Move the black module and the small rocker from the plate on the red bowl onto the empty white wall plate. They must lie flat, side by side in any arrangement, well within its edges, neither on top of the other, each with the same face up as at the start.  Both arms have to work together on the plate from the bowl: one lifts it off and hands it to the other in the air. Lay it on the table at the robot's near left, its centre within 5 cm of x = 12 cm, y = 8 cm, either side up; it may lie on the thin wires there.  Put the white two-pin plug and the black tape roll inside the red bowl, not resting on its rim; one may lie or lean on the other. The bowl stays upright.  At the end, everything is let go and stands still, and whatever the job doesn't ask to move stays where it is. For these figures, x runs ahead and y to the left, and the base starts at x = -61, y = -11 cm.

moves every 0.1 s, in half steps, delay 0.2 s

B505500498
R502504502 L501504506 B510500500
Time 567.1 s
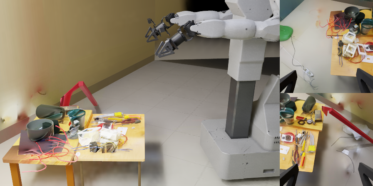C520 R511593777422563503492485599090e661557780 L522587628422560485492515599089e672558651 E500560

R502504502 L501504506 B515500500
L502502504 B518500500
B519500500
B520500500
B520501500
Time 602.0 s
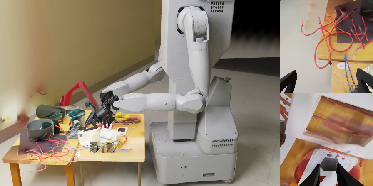C520 R445725698500600500411500455024e532650759 L424684618421560485492515599089e575655641 E500560

R506466503500496500490
R513458507500492502490
R533472527500480502490
R558492542500470500490e526506581
R547508535502480498490e516502564
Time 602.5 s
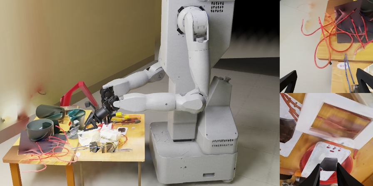C520 R446716697499600499413499451024e533650762 L424684618421560485492515599089e575655641 E500560

R542508542504480498490
R546498539502474500490
R536494524500480502490
R535510528500484500490
R539520528500482498490
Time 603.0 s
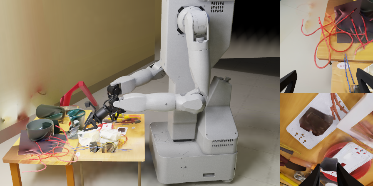C520 R457715705499600499426499433024e538650776 L424684618421560485492515599089e575655641 E500560

R542518520500482498490e509494547
R522524516500490500490e499494534
R505526513
R493520509
R498518502
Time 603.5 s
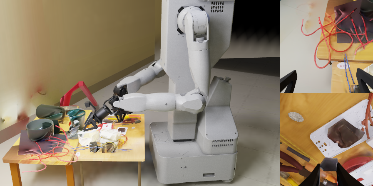C520 R467719709501600500435501424024e542649785 L424684618421560485492515599089e575655641 E500560

R498518500
R498518500
R500518500
R498518500
R498512500
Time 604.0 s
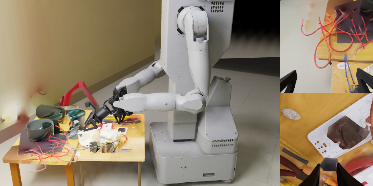C520 R466723710501600499434500425024e542649785 L424684618421560485492515599089e575655641 E500560

R500506500
hold
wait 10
R496510498
R494518495502500500490
R496516498
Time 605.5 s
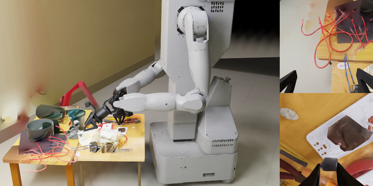C520 R466725710501600499434500425024e542650784 L424684618421560485492515599089e575655641 E500560

R498512496
R498514496
R500514500
R502514498
R502516496
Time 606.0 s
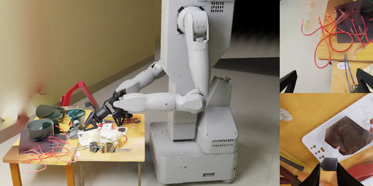C520 R465728709500600500434500425024e541650783 L424684618421560485492515599089e575655641 E500560

R502516496
R502510496
R500504498
hold
hold
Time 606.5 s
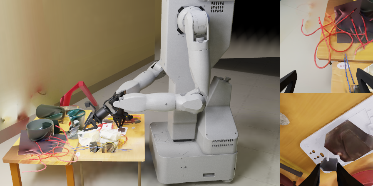C520 R466730709500600500434500425024e541650782 L424684618421560485492515599089e575655641 E500560

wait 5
R500504502
R500504502
hold
hold
R500504500500500500514
R500504500500500500510
R500502500500500500508
hold
hold
hold
R500490500
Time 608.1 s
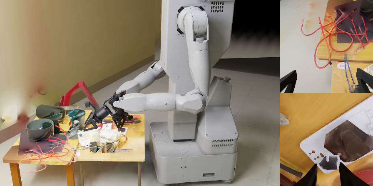C520 R466730709501600500434501425033e541650782 L424684618421560485492515599089e575655641 E500560

R500478500
R500454498
R500436498
R484440498498518500507
R470454499500534500507
R466476495500538500511
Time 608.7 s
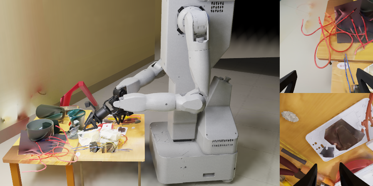C520 R465720708500600501434501425034e541650783 L424684618421560485492515599089e575655641 E500560

R469490487498538500508e482504478
R471498487498538500511e480502478
R467498493500538500507
R466498495500538500511
R467498491498538500508
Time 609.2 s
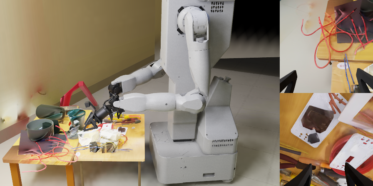C520 R457714708500600500413500452050e538650779 L424684618421560485492515599089e575655641 E500560

R469498487498538500511
R469500489500538498507e479500474
R469508491500538498510e479500474
R462514494498536500507
R478528496498522500506
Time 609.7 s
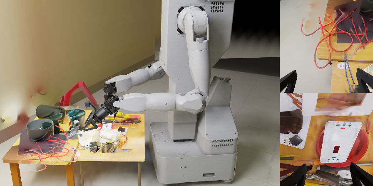C520 R448713707500600500401500485066e535650771 L424684618421560485492515599089e575655641 E500560

R497532492500510498500
R507530493
R505526494
R504516496
R504514498
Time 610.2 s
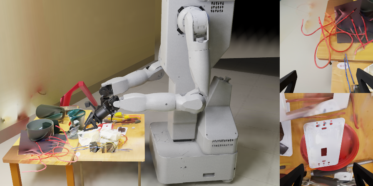C520 R443718707499600501400499499073e532650766 L424684618421560485492515599089e575655641 E500560

R502518496
R504522496e512508483
R506520497e514508483
R507516495
R506514497
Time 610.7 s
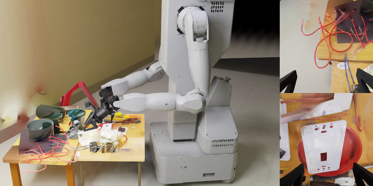C520 R443721707499600501400499500073e533650764 L424684618421560485492515599089e575655641 E500560

R504510498
R504506498
R504506498
R504506498
R504506498
R504506500
R502504500
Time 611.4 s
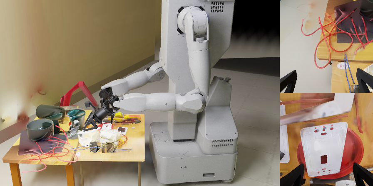C520 R443722706500600500400500500073e533651763 L424684618421560485492515599089e575655641 E500560

hold
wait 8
R502510496498502502500
R505516494
R511520493
R509518495
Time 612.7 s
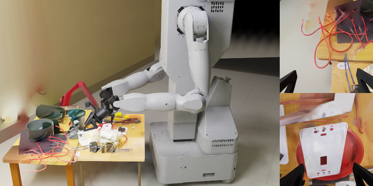C520 R443723706498600500400498500073e534651763 L424684618421560485492515599089e575655641 E500560

R502518496
R502518498
R502512498
R500506498
R500504498498502500460
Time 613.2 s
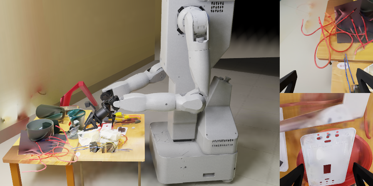C520 R444726706499600500400499500073e535651761 L424684618421560485492515599089e575655641 E500560

R500504498498500500460
R502504498500500498460
R502502500500500498460
R500502500500500500460
R502492500 L504502504502504502500
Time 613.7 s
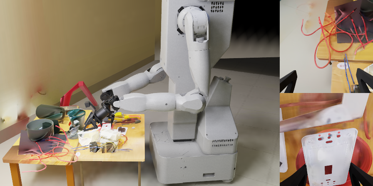C520 R444726705499600499400499500061e535651761 L424684618421560485492515599089e575655641 E500560

R500478500 L507504511504508502500
R498454500 L520506522506516505500
R496434502498500502490e505504515 L529508529508522505500
R496454504e505504509 L524508517504514502500
R507466495484500500490 L528508521506518505500
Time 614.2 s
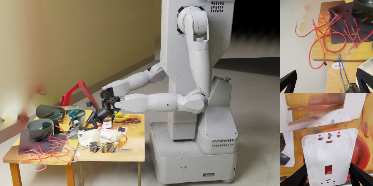C520 R445721705500600499400500500061e536651762 L426685622419558494500510599089e577654639 E500560

R522468486470498497490 L532502539511530509500
R532476485462498498490 L538502546513536511500
R527484487462498500490 L545512535509534509500
R532492485462498496490 L543510536511534509500
R532494483464498496490 L541508536511534509500
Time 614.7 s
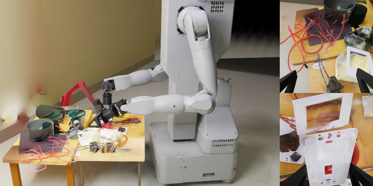C520 R447710701500597476400500500061e542653765 L433684633416551520524502597089e586652630 E500560

R526490483464498498490 L540510538511534509500
R526488477462496498490e538508506 L540512540511534509500
R526488477460498498490e536506504 L538512538511534509495
R524490484462498498490 L537510536511534509495
R523490488464498498490 L537508536511532509500
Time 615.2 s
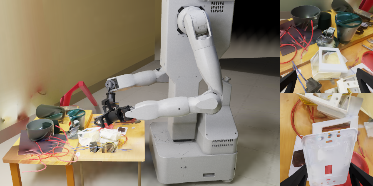C520 R454707697504583445400502497061e552654766 L442684644423538551553496585088e592649620 E500560

R526490483462498498490 L535508536513532509500
R526490479462498498490 L534508538513534509500
R528494479462498498490 L531506535511534509500
R526494481462498496490 L529502535511534511500
R526492483462498496490 L529502535513532511500
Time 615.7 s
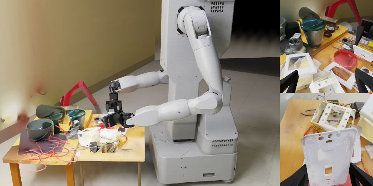C520 R459702693505559420400501494061e559655764 L452686656441525576577492563084e591647615 E500560

R526490481462498498490 L530504537513532509500
R526490481462498498490 L532504539513534511500
R526492483466498497490 L528502537511530511500
R520494484470498497490e502504500 L521502530509524509500
R515494487476498498490e497504508 L517502526507520507500
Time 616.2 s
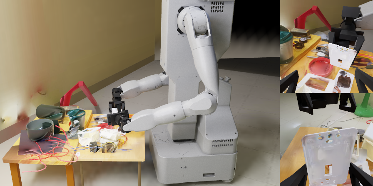C520 R464698688507528404400500492061e563655760 L462686668466510593594495535084e585648614 E500560

R510504499490498499490 L507504513504510502500
R506500501490498501490 L505500511504508502495
R506496497488498501490 L511500513506510503495
R507500495488500499490e497504512 L509502515506510505500
R507498495490500499490e496504516 L507502515504508504500
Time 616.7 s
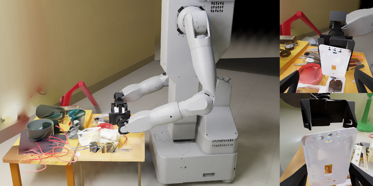C520 R468697686509512401400501491061e564655759 L466686672479504598598498521081e580648614 E500560

R506500497492498501490 L507502513504508502500
R500500502494500501490 L503502506504506502500
R502500500494500501490 L501502506502506502500
R504496496490498501490e493502511 L505502511502506502500
R504500498494498499490e492502515 L503500508
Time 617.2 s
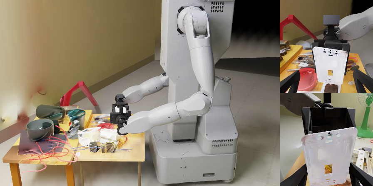C520 R470696685509503400400500491061e564655760 L469687675486501599599500514080e578649615 E500560

R502506502
R495504506
R496502504
R496502502
hold
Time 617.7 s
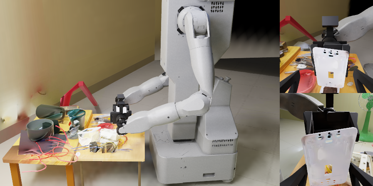C520 R471695684510499401401501490061e563655762 L469686677488500599599501512080e577649615 E500560

hold
hold
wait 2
L502504518502502500500
L505506533
L505506531
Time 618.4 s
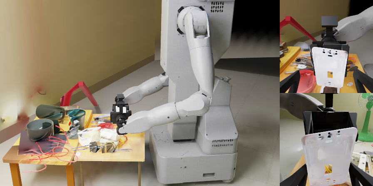C520 R470695684510499401401500490061e563655762 L469686677489500599599501511080e577649616 E500560

L503504526
L502506522
L500506520
L500504520
L501502512
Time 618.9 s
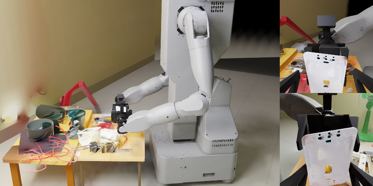C520 R470695684510499401401500490061e563655762 L470687683490499599599500510080e577650618 E500560

L501502512
L499502514
L498502518
L500502518
L499504510
